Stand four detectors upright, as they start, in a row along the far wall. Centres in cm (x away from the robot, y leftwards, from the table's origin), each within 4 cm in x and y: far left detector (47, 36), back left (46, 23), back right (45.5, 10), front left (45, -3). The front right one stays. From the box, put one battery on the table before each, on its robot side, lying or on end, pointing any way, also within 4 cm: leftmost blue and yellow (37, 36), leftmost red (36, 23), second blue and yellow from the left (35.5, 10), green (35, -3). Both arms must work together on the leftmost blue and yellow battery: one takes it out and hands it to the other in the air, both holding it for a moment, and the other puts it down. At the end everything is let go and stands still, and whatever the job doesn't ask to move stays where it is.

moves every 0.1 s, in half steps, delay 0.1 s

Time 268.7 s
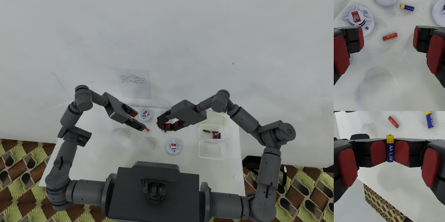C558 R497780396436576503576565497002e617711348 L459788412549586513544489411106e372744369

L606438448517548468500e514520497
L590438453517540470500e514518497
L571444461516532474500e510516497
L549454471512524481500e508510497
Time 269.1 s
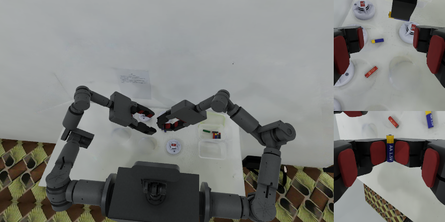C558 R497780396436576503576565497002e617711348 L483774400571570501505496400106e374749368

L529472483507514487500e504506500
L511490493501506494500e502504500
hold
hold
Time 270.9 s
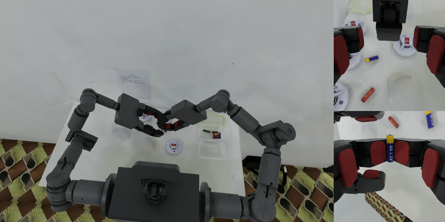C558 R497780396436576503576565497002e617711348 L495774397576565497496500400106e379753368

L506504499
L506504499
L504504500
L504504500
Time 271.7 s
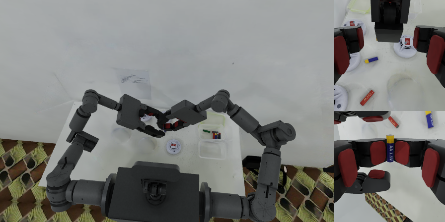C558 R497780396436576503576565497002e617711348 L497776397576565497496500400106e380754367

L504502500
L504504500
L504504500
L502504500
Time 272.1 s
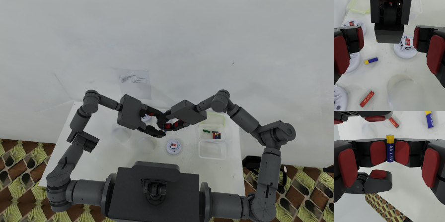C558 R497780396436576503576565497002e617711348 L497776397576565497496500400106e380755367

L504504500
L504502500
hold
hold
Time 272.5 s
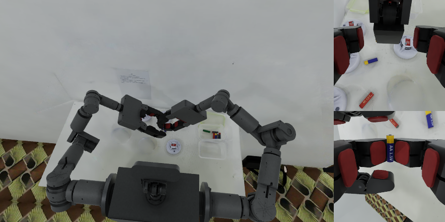C558 R497780396436576503576565497002e617711348 L498777397576565497496500400106e381755367

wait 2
L500502502
L502504502
L504502500
L504502500
L504504502
hold
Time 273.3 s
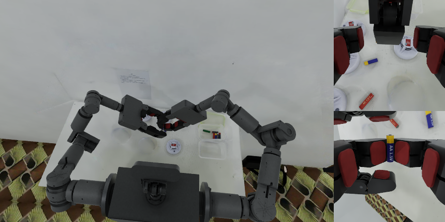C558 R497780396436576503576565497002e617711348 L499777397576565497496500400106e381755367

hold
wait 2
L500500500500500500460
L500500500500500500460
L500500500500500500460
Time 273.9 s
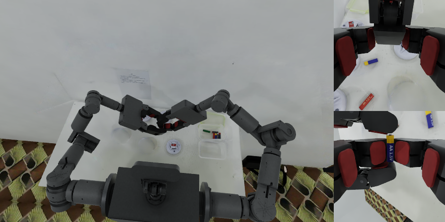C558 R497779396436576503576565497002e617711348 L499777397576565497496500400061e381755367

L500500500500500500460
L500500500500500500464
L500500500500500500480
L500500500500500500483
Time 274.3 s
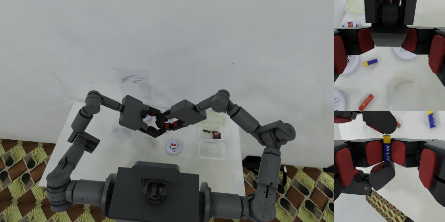C558 R496779396435576503576565497002e617711348 L499778396576565497495501400027e381755367

L500500500500500500483
L500500500500500500483
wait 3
L502502500
L504502500
L504504500
L504504500
L504504500
L504502500
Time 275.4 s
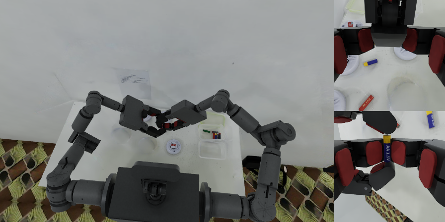C558 R496779396435576504576565498002e617711348 L500778397576565497495501400027e382756367

L504504500
L504504500
L504504500
L504502502
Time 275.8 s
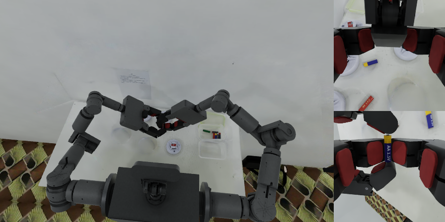C558 R497780396436576504576564498002e617711348 L501779397576565497496501400027e382756367

L504502502
L504504500
L502504500
hold
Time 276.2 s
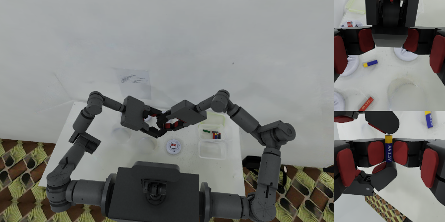C558 R497780396436577503577564497002e617711348 L501779397576565497496501400026e382757367

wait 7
R500500500500500500540
R500500500500500500540
R500500500500500500540
R500498500500500500540
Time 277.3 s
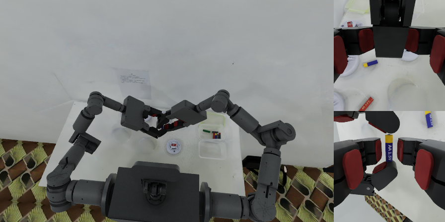C558 R497780396436577503577564497054e617711348 L501780397576565497496501400025e382757367

R500500500500500500540
R500500500500500500525
R500500500500500500510
hold
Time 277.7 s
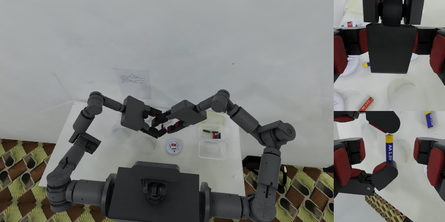C558 R497780396436577503577564497106e617711348 L501780397576565497496501400025e382757367

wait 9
R508490499
R516482500
R518478500
R518478500
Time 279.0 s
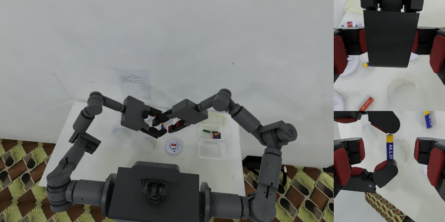C558 R499777396436576503576564497106e618710347 L501780397576565497496501400025e382757367

R516482498
R516482498
R518480498
R518476500
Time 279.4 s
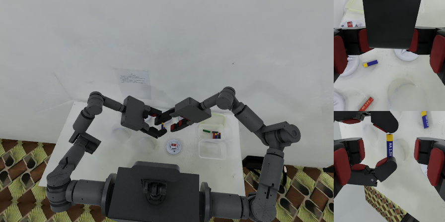C558 R502773396436576503576564497106e620708346 L501780397576565497496501400025e382757367

R518476500
R518478500
R520478498
R520478498
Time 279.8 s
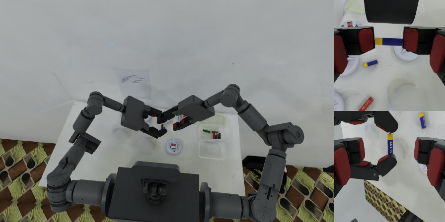C558 R506769396436576503576564497106e621706345 L501780397576565497496501400025e382757367

R512486499
R504496500
hold
hold
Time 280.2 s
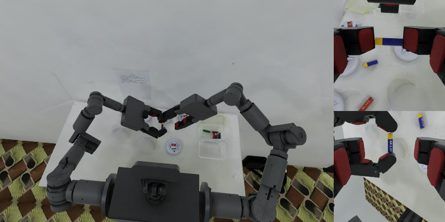C558 R508766396436576504576564497106e622705344 L501780397576565497496501400025e382757367

hold
L498502500498498500490e500500500
L492510503494494505490e502498502
L483524508491490511490e504492504
L471534513487484515490e503488506
L461540516484478520490e503488506
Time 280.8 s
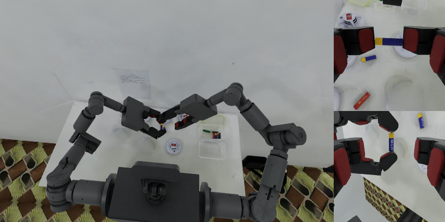C558 R508766396436576504576564497106e622705344 L499783397573568498501495400025e383756367

L452546519480472522490e505484508
L442550524480466524490e505484508
L434550528481462528490e507482507
L425548531481458528490e509476509
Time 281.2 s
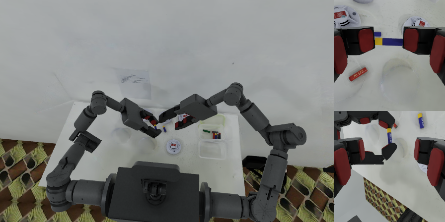C558 R508766396436576504576564497106e622705344 L488793402561579502525483405025e384753369

L419542534483454528490e507478509
L413540534485450530490e507476509
L409532535487448527490e507476509
L407524533488448525490e507478507
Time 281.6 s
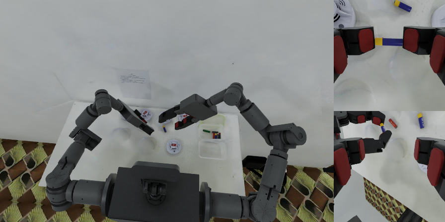C558 R508766396436576504576564497106e622705344 L471802408541591508559480422025e385748371

L407516533492448525490e509478507
L410508531496448522490e507478507
L416502528498452520490e505480506
L424498525500456518490e507482505
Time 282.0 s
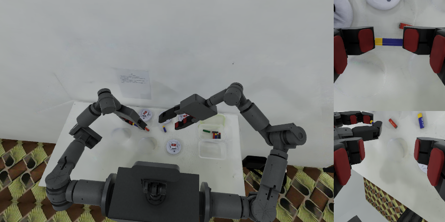C558 R508766396436576504576564497106e622705344 L452806415521597515586489451025e387744372

L434496520501462514490e504486504
L445494517503470510490e502490502
L461494512503478508490e502492502
L476496506503486506490e502494502
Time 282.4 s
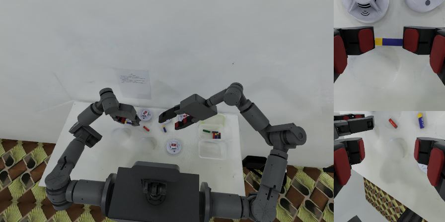C558 R508766396436576504576564497106e622705344 L440805418507598519596498474025e388741373

L490498503500494502490e500498500
hold
hold
hold
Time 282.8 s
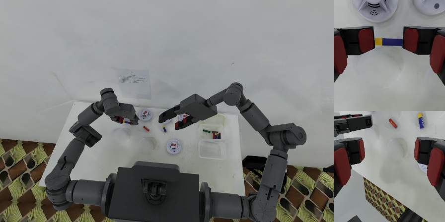C558 R508766396436576504576564497106e622705344 L437805419504598520598500478025e388741373

hold
L500506500
L500512500
L500514500
L502512500
L500512500
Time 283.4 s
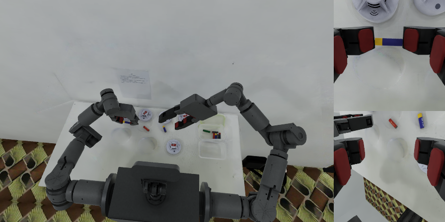C558 R508766396436576504576564497106e622705344 L437806419505598520598500478025e388741373

L500510500
L500510500
L500508500
L500508500
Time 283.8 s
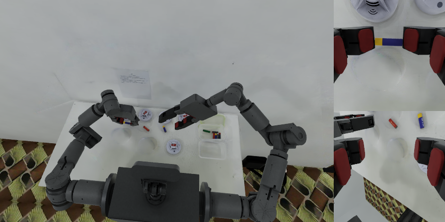C558 R508766396436576504576564497106e622705344 L438808419505598520598500478025e387743373

L500508500
L500506500
L500504500
L500504500
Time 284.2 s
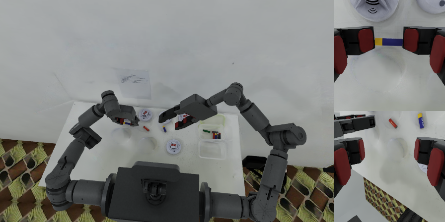C558 R508766396436576504576564497106e622705344 L437809419505598520598500478025e387744372

L500504500
L500506500
L500506500
L500504500
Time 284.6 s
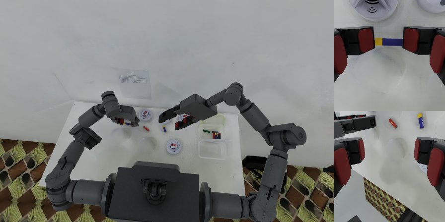C558 R508766396436576504576564497106e622705344 L438810419505598520598500478025e387745372

L500504502
L500504502
L500506500
L500506500
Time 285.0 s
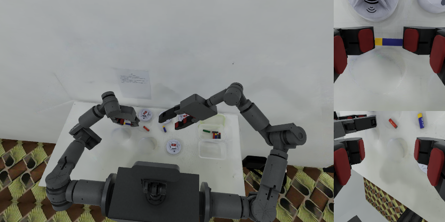C558 R508766396436576504576564497106e622705344 L438811419505598520598500478025e387745372

L500504500
hold
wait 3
L500500500500500500540
L500500500500500500540
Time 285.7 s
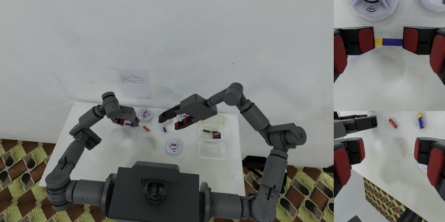C558 R508766396436576504576564497106e622705344 L438812419505598520598500478025e386746372

L498502500500500500540
L500500500500500500540
L500500500500500500540
L500502498500500500530
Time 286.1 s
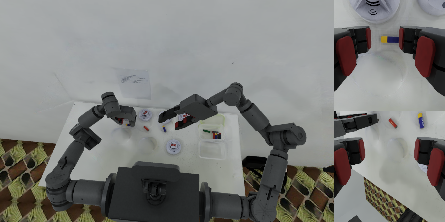C558 R508766396436576504576564497106e622705344 L437811421505598521598500479079e386745372

L500502496500500500518
L500500500500500500512
L500500500
hold
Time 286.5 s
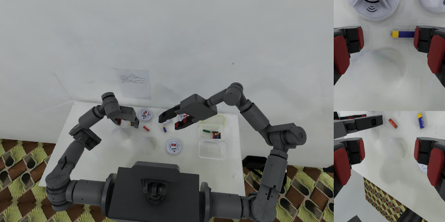C558 R508766396436576504576564497106e622705344 L437812420505598521598500479106e386746372

hold
hold
hold
L500488500
L500476498
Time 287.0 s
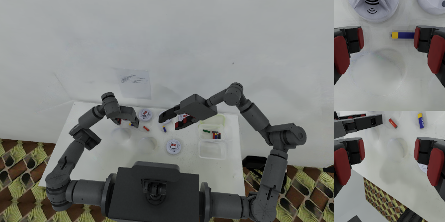C558 R508766396436576504576564497106e622705344 L437811420505598521598500479106e386745372

L500470500
L502474500498502500500
L502474498
L500472498
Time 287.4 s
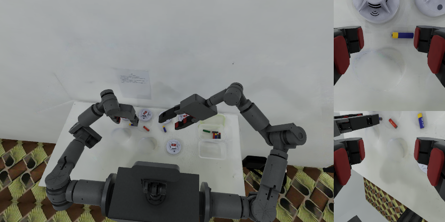C558 R508766396436576504576564497106e622705344 L437806420504598520598500479106e387742373

L500470500
L502470500
L502470498
L500470498
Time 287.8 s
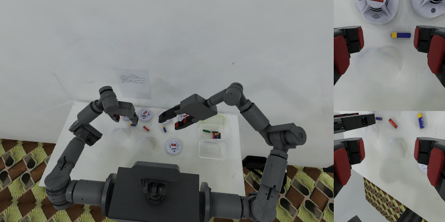C558 R508766396436576504576564497106e622705344 L437800420504598520598500478106e389738374

L500482500
L502494500
hold
hold
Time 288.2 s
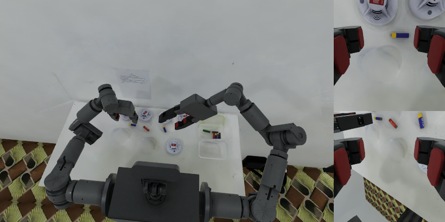C558 R508766396436576504576564497106e622705344 L437797420505598521598500478106e390735374

hold
L504510498494502503500
L508522497488502503500
L512526497488502503500
L514526497488502503500
L512522497490502501500
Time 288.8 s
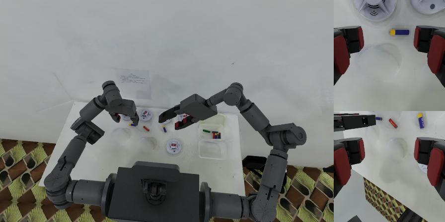C558 R508766396436576504576564497106e622705344 L439801419503599513597500477106e392734374

L508522497494500501500
L504526500496500500500e518518496
L504528500496500500500e520522496
L504530498496500502500
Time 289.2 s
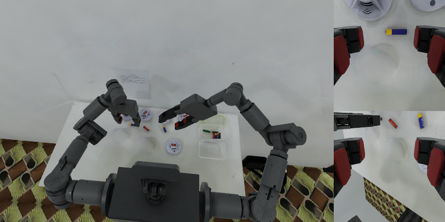C558 R508766396436576504576564497106e622705344 L440806419502600509597500477106e396735374

L504524500
L502524500
L498526500
L498518500
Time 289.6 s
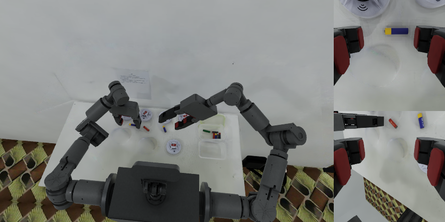C558 R508766396436576504576564497106e622705344 L441811418501600507597500477106e397738374

L492508503
L484502504
L480500504e498510498
L480500504e500510498
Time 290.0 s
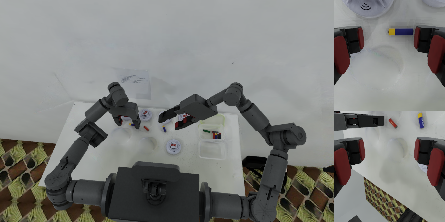C558 R508766396436576504576564497106e622705344 L439813419501600507597501477106e395740373

L480502504
L482500504
L480500504
L480500504
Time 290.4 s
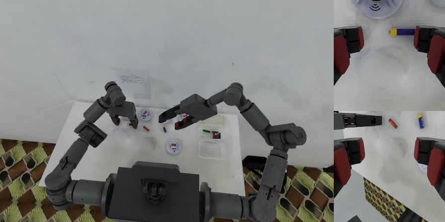C558 R508766396436576504576564497106e622705344 L435813420501600508597501477106e394741373

L478500502
L478500502
L490488501
L502478500
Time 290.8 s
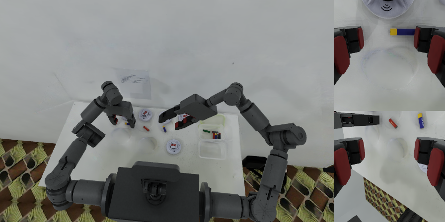C558 R508766396436576504576564497106e622705344 L430813420501600507597501477106e391741373

L506474497
L506470499
L504474500
L504474500
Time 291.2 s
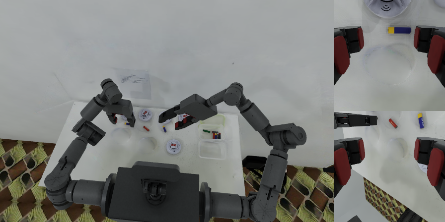C558 R508766396436576504576564497106e622705344 L431808420501600507597501477106e392738374

L502472500
L500470502
L500470502
L500470500
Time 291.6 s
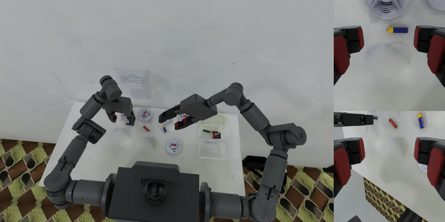C558 R508766396436576504576564497106e622705344 L431802420501600507597501477106e393733374

L500470500
L500470500
L500478500
L502490500
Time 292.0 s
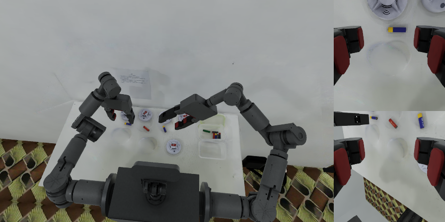C558 R508766396436576504576564497106e622705344 L431796420501600507597501477106e394729375

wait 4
R502502502498502500500e500502500
R510512503494506499500e500502500
R520524502487514493500e496498500
R530534503483520488500e492494501
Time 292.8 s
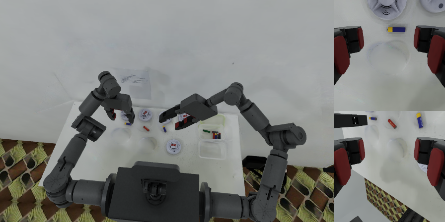C558 R509768396436577503577564493106e622705344 L432795420501600507597501477106e395728375

R541540506478526484500e490492501
R551546507476534482500e490490501
R561552508474540480500e492490499
R569554508474544478500e488488501
